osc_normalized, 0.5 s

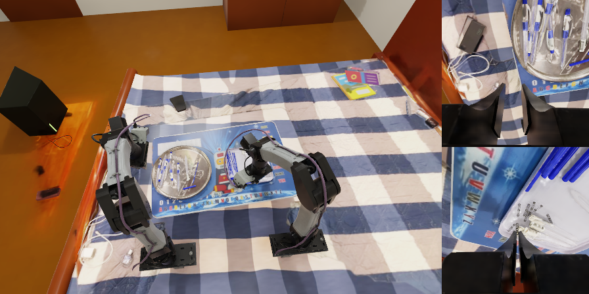R 283 -161 47, -4 -1 -100, 86 51 -4, 3. L 330 336 142, 29 -7 -95, -18 -98 1, 24. Camera -142 41 981, 53 -3 -85, -9 -100 -2

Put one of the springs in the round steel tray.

[0.002, -0.001, 0.003, 0.001, -0.004, 0.005, 1.00, 0.000, 0.000, 0.000, 0.000, 0.000, 0.000, 0.45]
